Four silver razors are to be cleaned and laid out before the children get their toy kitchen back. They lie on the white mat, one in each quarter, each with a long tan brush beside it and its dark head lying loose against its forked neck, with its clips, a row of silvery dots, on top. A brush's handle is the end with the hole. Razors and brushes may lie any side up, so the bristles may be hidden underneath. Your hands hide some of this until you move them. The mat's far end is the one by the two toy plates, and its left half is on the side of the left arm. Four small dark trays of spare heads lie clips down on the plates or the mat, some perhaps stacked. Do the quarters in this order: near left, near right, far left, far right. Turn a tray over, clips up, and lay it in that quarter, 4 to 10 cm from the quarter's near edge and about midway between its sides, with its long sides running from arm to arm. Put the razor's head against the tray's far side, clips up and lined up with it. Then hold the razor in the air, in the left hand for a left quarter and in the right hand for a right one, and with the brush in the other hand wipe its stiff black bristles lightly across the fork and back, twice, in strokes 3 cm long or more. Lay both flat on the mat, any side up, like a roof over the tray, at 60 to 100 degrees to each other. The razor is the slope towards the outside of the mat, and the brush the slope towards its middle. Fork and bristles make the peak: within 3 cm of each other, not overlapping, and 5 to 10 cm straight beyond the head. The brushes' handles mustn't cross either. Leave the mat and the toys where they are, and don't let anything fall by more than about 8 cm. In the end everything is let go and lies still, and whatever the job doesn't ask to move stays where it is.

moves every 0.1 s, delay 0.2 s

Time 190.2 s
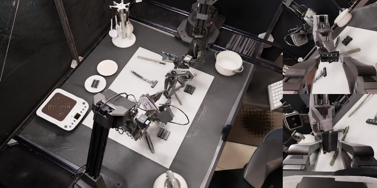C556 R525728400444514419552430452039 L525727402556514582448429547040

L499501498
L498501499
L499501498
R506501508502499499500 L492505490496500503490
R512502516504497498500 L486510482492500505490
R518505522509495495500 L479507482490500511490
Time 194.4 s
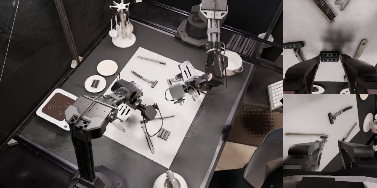C556 R535717409458575552544567440028 L481746390478597513548499588040

R500501493501504505500 L501500501
R500499494500503504500
R501497496499502503500
R500495497498501503500
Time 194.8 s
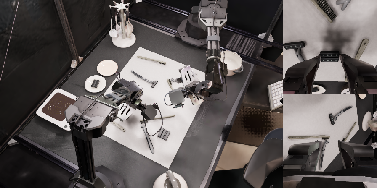C556 R535719407458572555541570441028 L482746390478597513548499588040

R500494498498501502500
R501495498498501502500
R501495498
R501495498
R501496499
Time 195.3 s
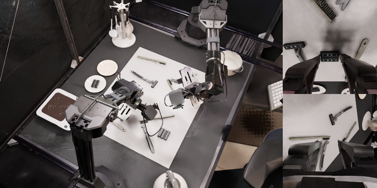C556 R535719406457572555540570440028 L482746390478597513549499587040

hold
hold
hold
L500500500500500500515
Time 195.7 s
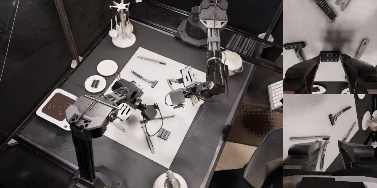C556 R535718406457572555539570439028 L482746390478597513549499587040

L500500500500500500515
L501500500500500500513
hold
hold
hold
